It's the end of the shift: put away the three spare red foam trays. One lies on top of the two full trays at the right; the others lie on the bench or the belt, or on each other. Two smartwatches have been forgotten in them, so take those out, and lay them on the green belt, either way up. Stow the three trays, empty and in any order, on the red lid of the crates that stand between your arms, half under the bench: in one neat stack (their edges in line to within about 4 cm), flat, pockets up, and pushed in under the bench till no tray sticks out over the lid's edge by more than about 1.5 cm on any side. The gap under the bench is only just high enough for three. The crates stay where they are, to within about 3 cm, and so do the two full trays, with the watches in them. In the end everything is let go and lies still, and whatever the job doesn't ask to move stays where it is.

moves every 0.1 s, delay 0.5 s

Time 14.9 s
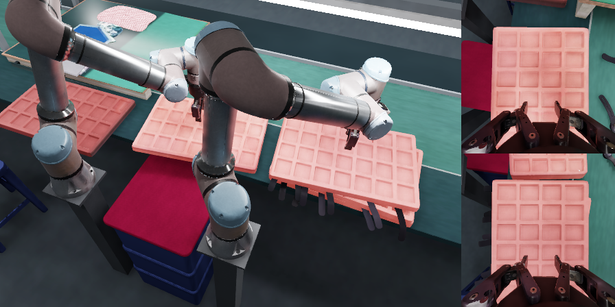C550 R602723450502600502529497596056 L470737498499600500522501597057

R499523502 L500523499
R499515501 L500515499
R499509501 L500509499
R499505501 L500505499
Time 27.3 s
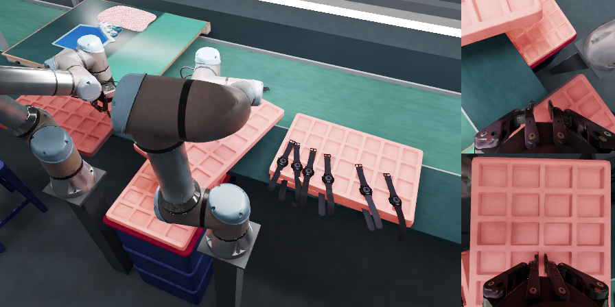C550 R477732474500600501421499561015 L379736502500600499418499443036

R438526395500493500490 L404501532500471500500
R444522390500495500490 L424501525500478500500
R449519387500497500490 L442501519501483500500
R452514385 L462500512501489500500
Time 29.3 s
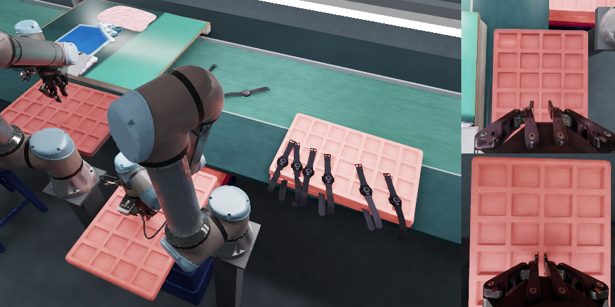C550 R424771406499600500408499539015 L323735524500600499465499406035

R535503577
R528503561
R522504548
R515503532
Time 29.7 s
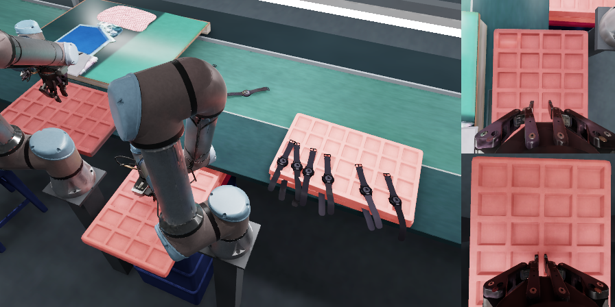C550 R432772425499600500408499539015 L323735524500600499465499406035

R509503519
R505502510
R503502505
R502501502
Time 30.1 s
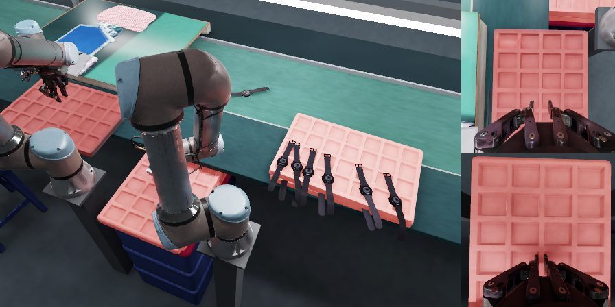C550 R441773444499600500408499539015 L323735524500600499465499406035

hold
hold
hold
hold
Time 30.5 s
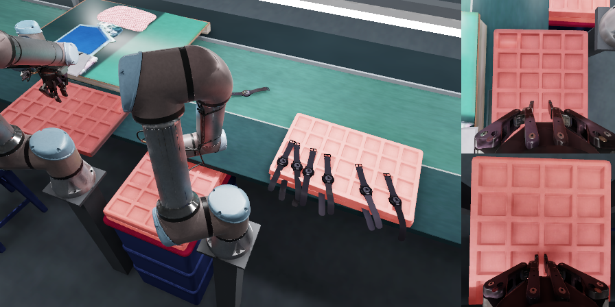C550 R443773450499600500408499539015 L323735524500600499465499406035

hold
R500500500500500500520 L499506500
R499500500500500500520 L498513500
R499500500500500500520 L496529500
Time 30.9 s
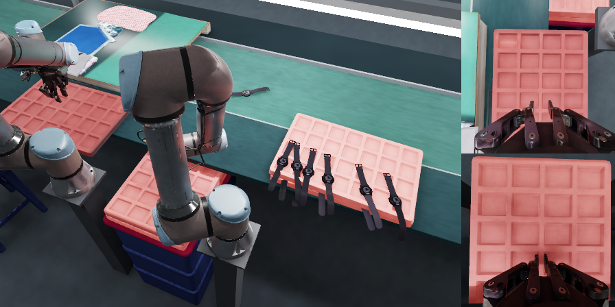C550 R444774451499600500408499539015 L323735524500600499465499406035

R499500500500500500520 L494543499501500500500
R500494500500500500510 L494546499
R500488499 L495546499
R500470500 L497539499
R501453500 L498533499
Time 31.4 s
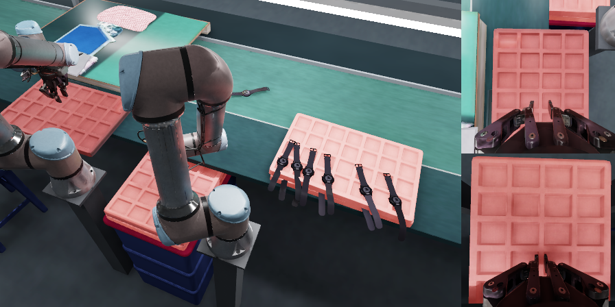C550 R444774451499600500408499539020 L323737524500600499465499406035

R513435499 L499523499
R526421498 L499515499
R538422498 L499509499
R546427497 L499505499
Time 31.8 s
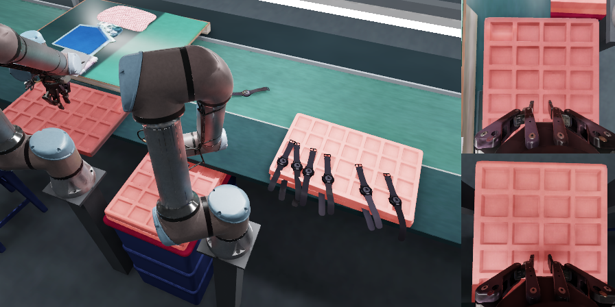C550 R444773450499600500408500539035 L322747524500600500465500407035

R542443497 L499502499
R535457497
R524473498
R515484498
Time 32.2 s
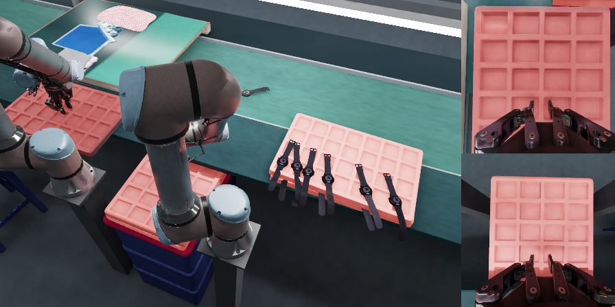C550 R446759450499600500408500539035 L322753524500600500464500407035

R508492499
R504496500
R502498500
hold
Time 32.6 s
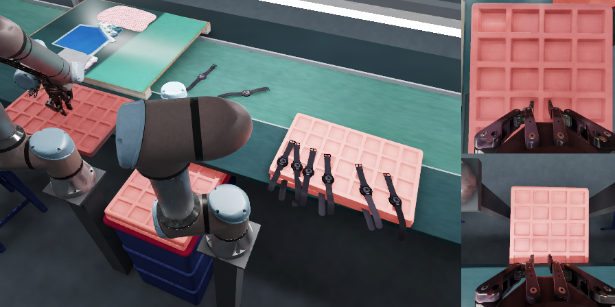C550 R456744450499600500408499539035 L321754524500600500465500406035

hold
hold
hold
hold
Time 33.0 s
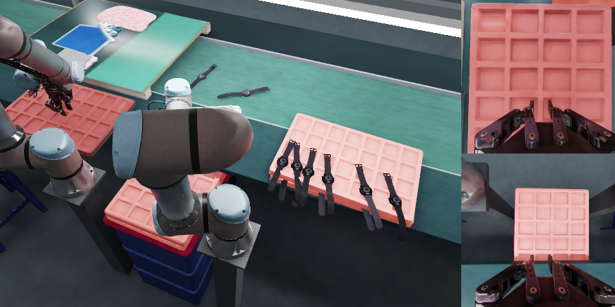C550 R458741449499600500408499539035 L321754523500600499465499406035

hold
R507499500 L500501500500500500465
R513497500 L500501500500500500465
R533493499 L500501500500500500465
R551490498
R575486497 L500500500500500500480
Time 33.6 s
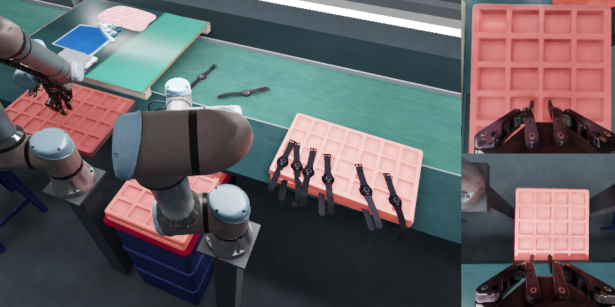C550 R459741449499600500408499539035 L321754523500600500465500406035

R593482496 L500500499500500500486
R606480495 L500500499500500500486
R613478493 L500500499500500500486
R617477492
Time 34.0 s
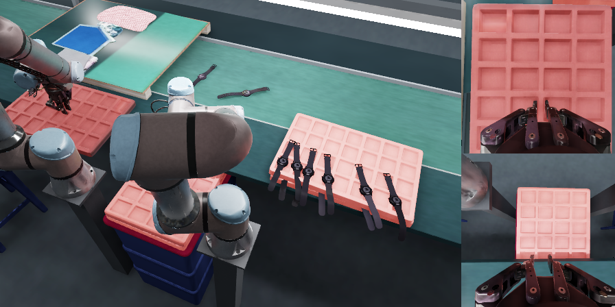C550 R462740450499600500408499539035 L321754524500600500465500406018

R619477491
R620476491 L500495499
R620476490 L500489499
R621475489 L500473499
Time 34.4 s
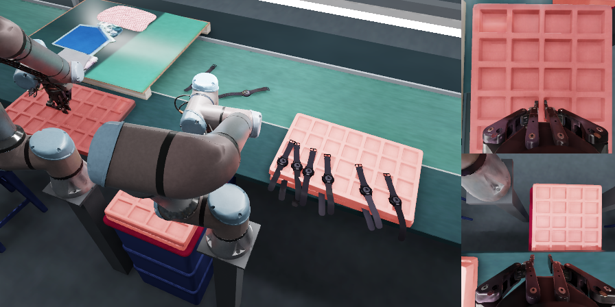C550 R483736450499600500408499539035 L321754524500600500465500406015

R621475488 L500458500
R621475488 L500446501
R621476488 L500438501
R612478488 L500445500
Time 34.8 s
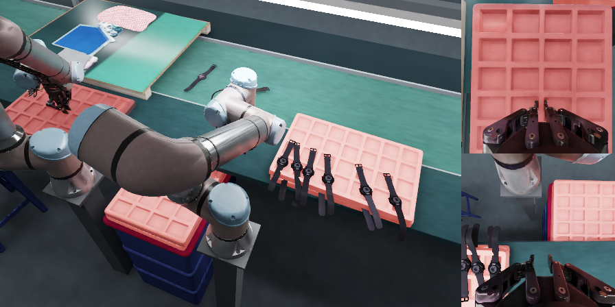C550 R511730448499600500408499539035 L321754524500600500465500406015

R604480489 L500454500
R582484491 L500468500
R563488493 L500480500
R541493495 L500489500
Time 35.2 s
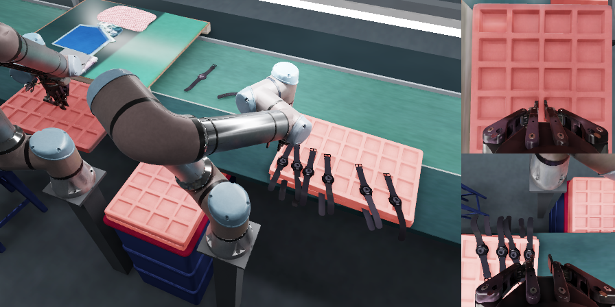C550 R540724446500600500408500539035 L321746523500600500465500406015

R524496497 L500494500
R513498499 L500496500
R506500500 L500497500
R502500500
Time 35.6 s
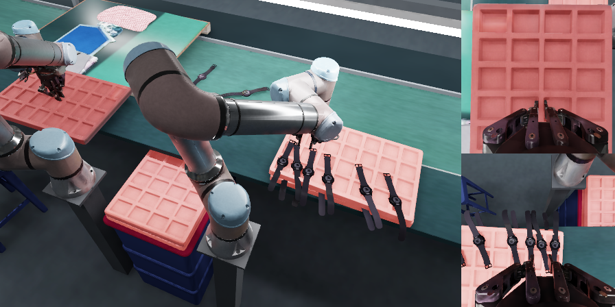C550 R567719443500600500408500539035 L321734523500600500465500406015

hold
hold
hold
hold
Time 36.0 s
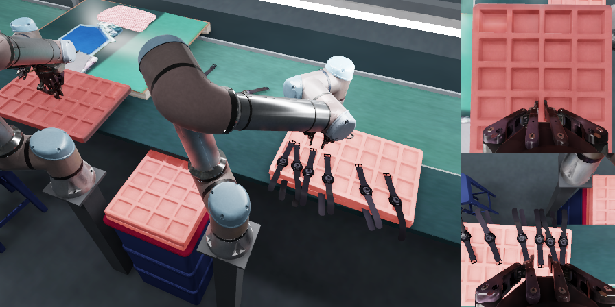C550 R573718443500600500408500539035 L321732523500600500465500406015

L507501501499502500490
L514500501499503500490
L534498502500508500490
L552496502500512500490
L575494501500519500490
L593492500500524500490
L607492498500529500490
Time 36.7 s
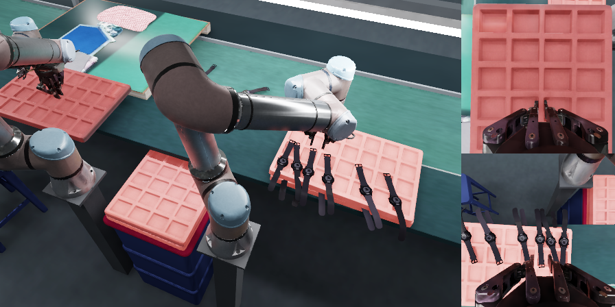C550 R573718443499600500408499539035 L322732523500600500464500407015

L615492495500532500490
L619492492500535500490
L621492489500537500490
L621492484500540500490
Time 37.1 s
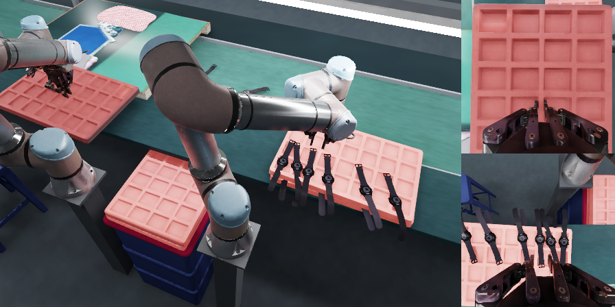C550 R573718443499600500408499539035 L333731524500600500456500410015

L621492481500542500490
L621493476500545500490
L620494471500547500490
L618498464500549500490
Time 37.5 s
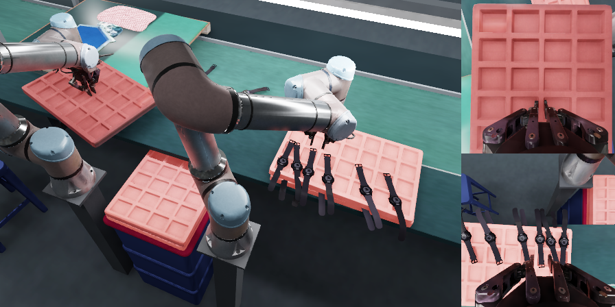C550 R573718443499600500408499539035 L359729524500600500434500425015

L616501459500550500490
L613507451500550501490
L609512445500549500490
L602519435500546501490
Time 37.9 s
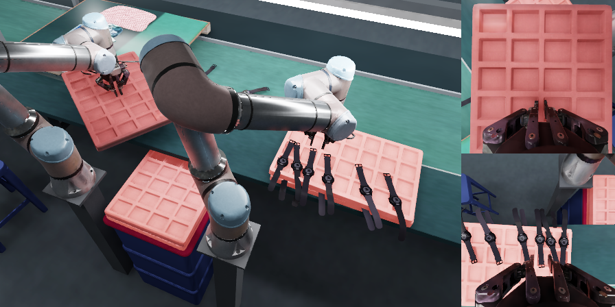C550 R573718443499600500408499539035 L388727520500600500413500451015

L595525427500543500490
L581530415500537500490
L569534406500531500490
L548535396500523500490
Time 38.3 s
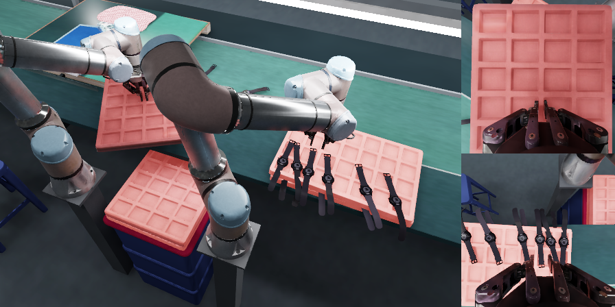C550 R573718443499600500408499539035 L416727511500600500400500490015

L531535389500516501490
L511531385500509501490
L496528383500504501490
L481523383500500500490
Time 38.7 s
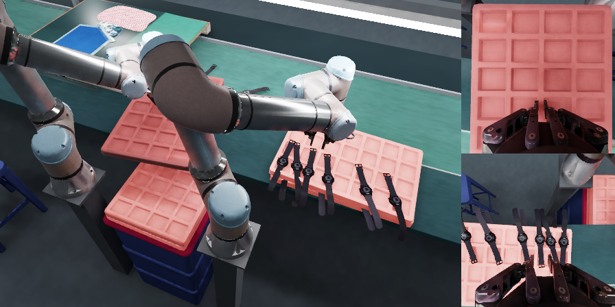C550 R573718443499600500408499539035 L440732494500600500403500526015

L469519384
L459515387500498500490
L451512389
L446509391
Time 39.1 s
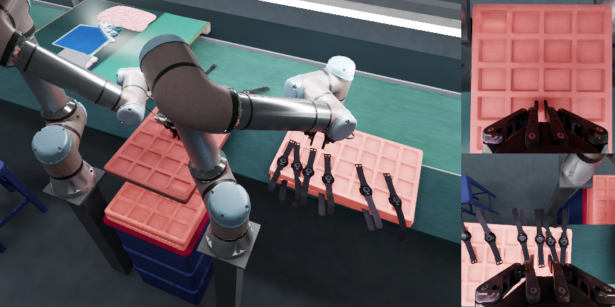C550 R573718443499600500408499539035 L449741465500600500409500541015

L442507392
L442509396
L443512399
L456529423497499501490
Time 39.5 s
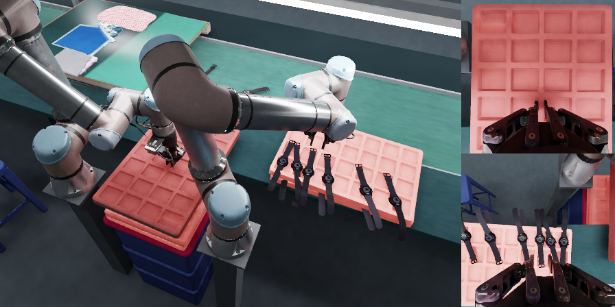C550 R573718443499600500408499539035 L443745440500600500408500540015

L468544445495499502490
L480552467495499502490
L488555483496500502490
L494551496
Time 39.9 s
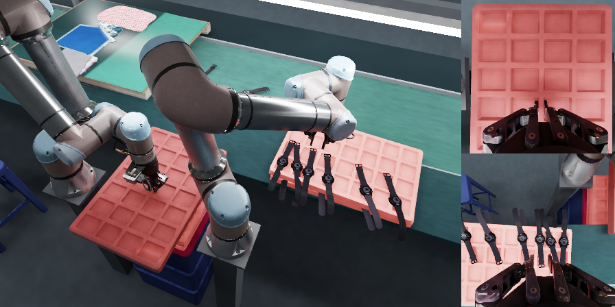C550 R573718443499600500408499539035 L431747414500600500408500540015

L498546504
L503533514
L507522522
L510513528
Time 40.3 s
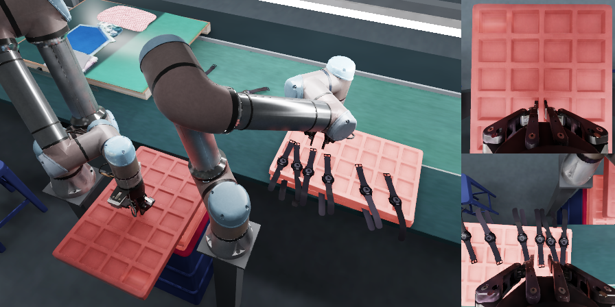C550 R573718443499600500408499539035 L422755399499600497408500539015

L512507532
L514504539
L517502544
L521501554
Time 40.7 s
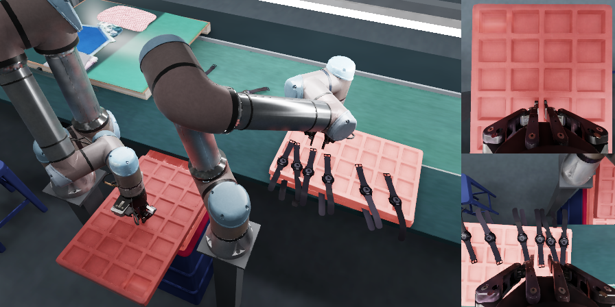C550 R573718443499600500408499539035 L422766399498600496408500539015

L525500562
L527500568
L529501572
L530501574
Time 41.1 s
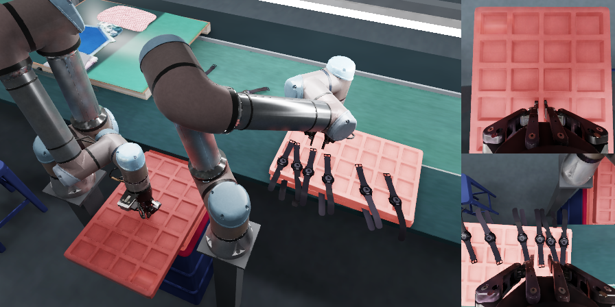C550 R573718443499600500408499539035 L425768406498600496408500539015

L530501576
L528501572
L526501568
L521501556
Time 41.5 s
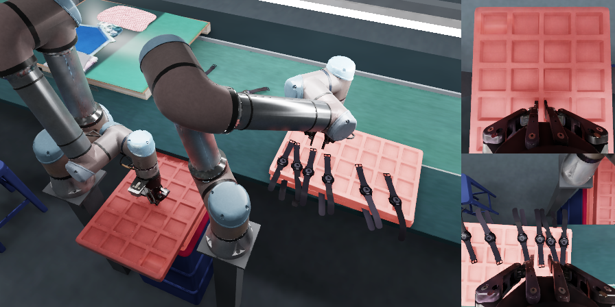C550 R573718443499600500408499539035 L431768420498600496408500539015

L517501546
L511501531
L507501520
L503501511
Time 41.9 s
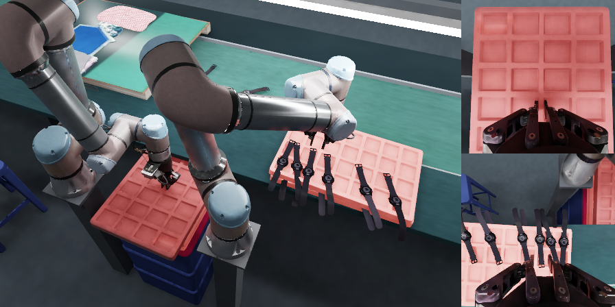C550 R573718443499600500408499539035 L438768437498600496408500539015

L501501506
L500501503
hold
hold
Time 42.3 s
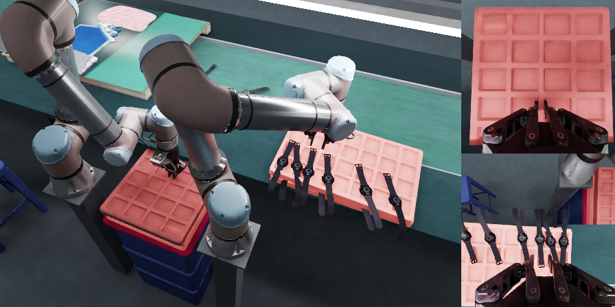C550 R573718443499600500408499539035 L443768448498600495408500539015

hold
hold
hold
L500500499500500500540
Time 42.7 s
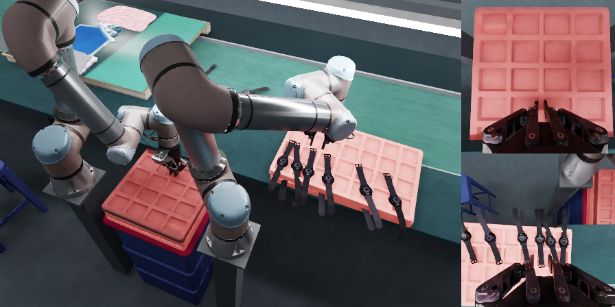C550 R573718443499600500408499539035 L444768450498600496408500539015

L500500499500500500540
L500500499500500500540
L500500499500500500540
L500492499500500500540
L500485500500500500523
L500463500500500500511
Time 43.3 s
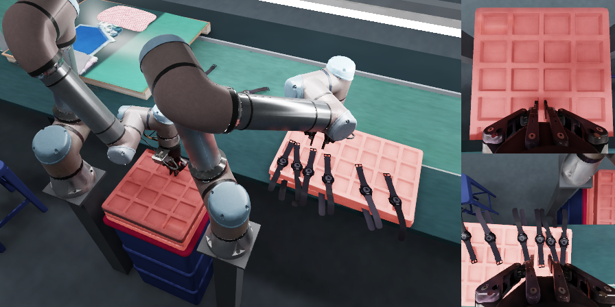C550 R573718443499600500408499539035 L444769451498600496408500539015

L501443500500500500511
L501426500
L500415500
L500424500
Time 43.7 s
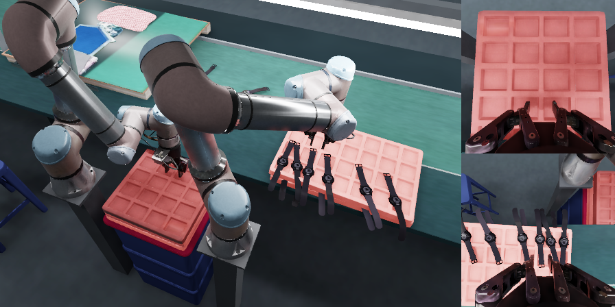C550 R573718443499600500408499539035 L443768450498600496408500539055

L499437500
L499457500
L499474500
L500485500
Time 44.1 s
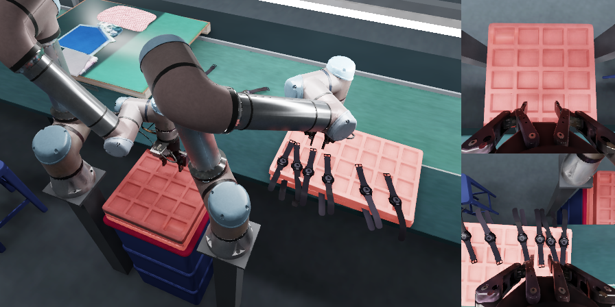C550 R573718443499600500408499539035 L444757450498600496408499539065

L500492501
L500496501
L500498501
L501499500
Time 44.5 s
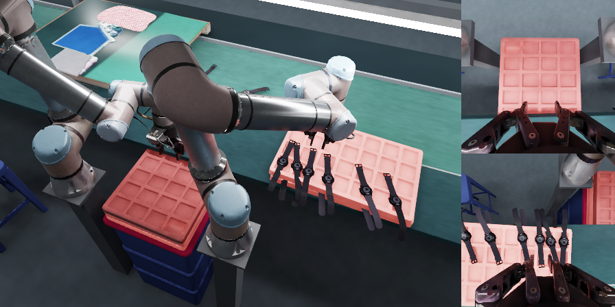C550 R573718443499600500408499539035 L444741450498600496408499539065

L501499500
L500500500
hold
hold
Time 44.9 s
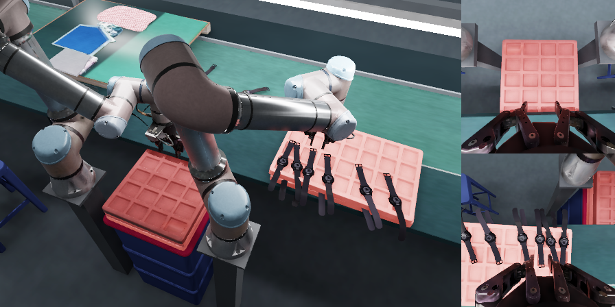C550 R573718443499600500408499539035 L443739450498600496408499539065

hold
hold
hold
hold
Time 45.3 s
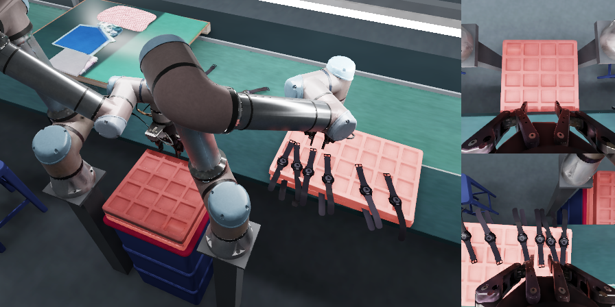C550 R573718443499600500408499539035 L444738450498600496408500539065

hold
hold
hold
hold
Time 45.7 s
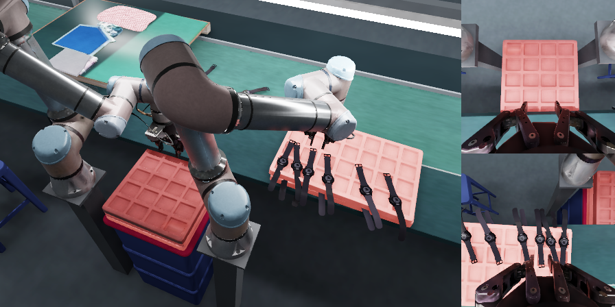C550 R573718443499600500408499539035 L444738450498600496408500539065

hold
hold
hold
hold
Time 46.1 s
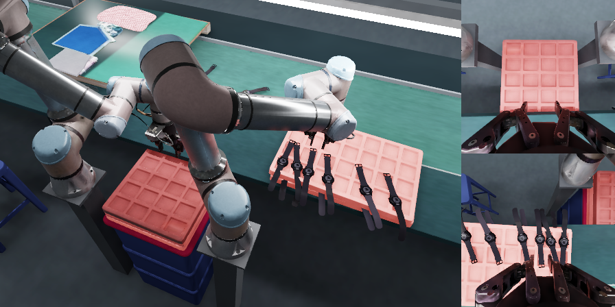C550 R573718443499600500408499539035 L444739450498600496408500539065

done
